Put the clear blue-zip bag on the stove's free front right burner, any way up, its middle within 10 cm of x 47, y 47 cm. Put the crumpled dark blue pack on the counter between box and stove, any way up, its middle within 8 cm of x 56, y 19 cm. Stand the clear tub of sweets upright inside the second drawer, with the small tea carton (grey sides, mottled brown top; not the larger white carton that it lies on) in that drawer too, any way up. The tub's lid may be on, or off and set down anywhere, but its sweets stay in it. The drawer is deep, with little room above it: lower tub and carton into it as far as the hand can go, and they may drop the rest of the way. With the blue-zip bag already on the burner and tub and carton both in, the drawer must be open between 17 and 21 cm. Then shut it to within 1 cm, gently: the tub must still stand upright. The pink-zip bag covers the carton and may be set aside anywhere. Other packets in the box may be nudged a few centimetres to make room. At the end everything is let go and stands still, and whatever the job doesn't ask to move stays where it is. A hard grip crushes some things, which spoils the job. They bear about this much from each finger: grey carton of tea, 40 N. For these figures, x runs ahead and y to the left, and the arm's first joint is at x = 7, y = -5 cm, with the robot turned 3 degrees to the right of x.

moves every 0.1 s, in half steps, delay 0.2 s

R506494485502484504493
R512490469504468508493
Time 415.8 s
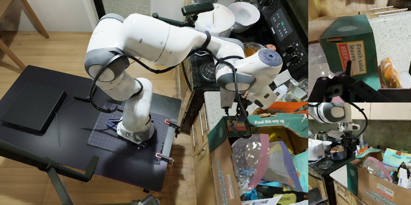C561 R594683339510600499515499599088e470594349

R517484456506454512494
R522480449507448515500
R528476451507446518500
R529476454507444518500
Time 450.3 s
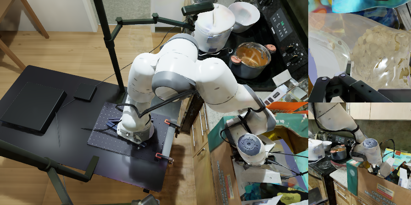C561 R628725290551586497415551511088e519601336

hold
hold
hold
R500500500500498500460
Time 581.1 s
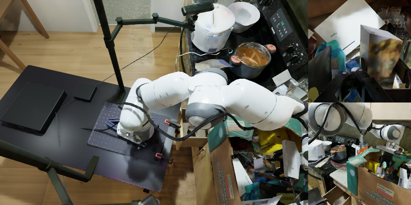C561 R631715285467594510527499596050e546625325

R426328520492456447490e296368556
R422376522496462455490e311400538
R433430520499472467490e351434525
R454478516501482478490e401462514
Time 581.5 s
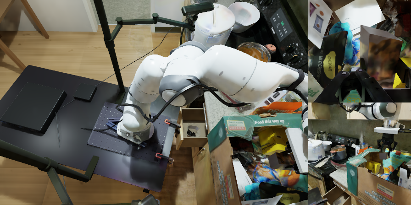C561 R629678285494600498502502600050e523604334

R475508511499490487490
R491520506499496492490
R499520504498498493490
R502514501498500493490
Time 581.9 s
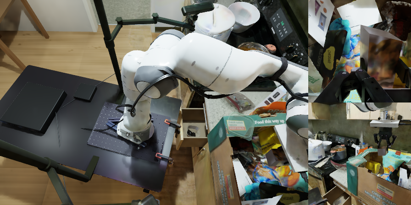C561 R621670287503600498493502600050e509597336

R501508498498500493490
R498504499
hold
hold
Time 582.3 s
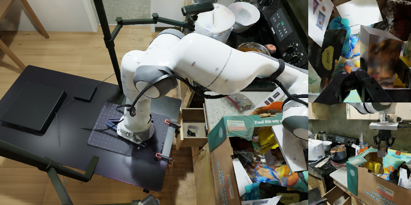C561 R622672288505600498492503600050e508597337

hold
hold
hold
R504502498
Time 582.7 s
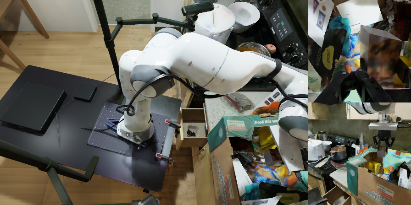C561 R621672288506600498492503600050e506596337

R504502498
R504502498
R504502498
R504502498
R504502498
R504502498
R504502498
R504500498
hold
R504498498
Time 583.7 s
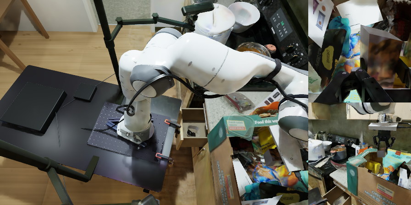C561 R621672288506600498492503600050e506596337

R503496500
R501498498
R501498498
hold
hold
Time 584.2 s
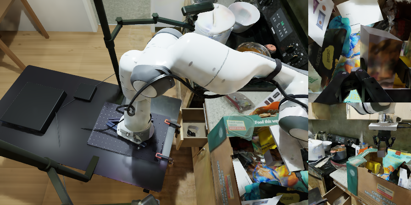C561 R621672288506600497492503600050e506596337

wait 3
R470490510500484503490
R444482519500468503490
R445482522500468503490
R422476532502460504490
R405472542504452505490
R416480540504460505490
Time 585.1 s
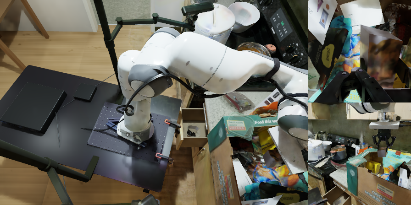C561 R619670287506600497482504598050e504596337

R410478546504456505490
R403478548504450505490
R419486543502460504490
R413482545502456504490
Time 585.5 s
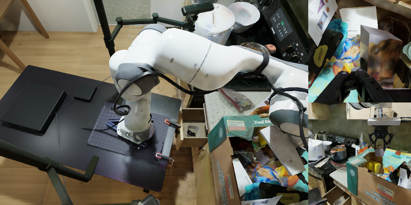C561 R610666290504600498464503593050e496594337

R406480548502450504490
R400482558502442507490
R397482566504438505490
R404488581502442504490
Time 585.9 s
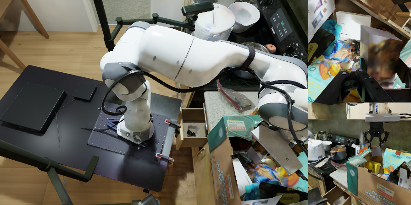C561 R600663294502600498446503584050e486593338

R411494591499448502490
R420500590497456500490
R429508597497462500490
R439514601497464500490
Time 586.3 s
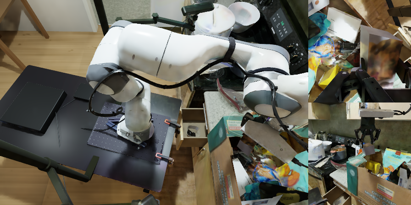C561 R591660301500600499429501570050e476594339

R443518605494466501490
R453518585496472502490
R456518584496474499490
R456520584496474499490
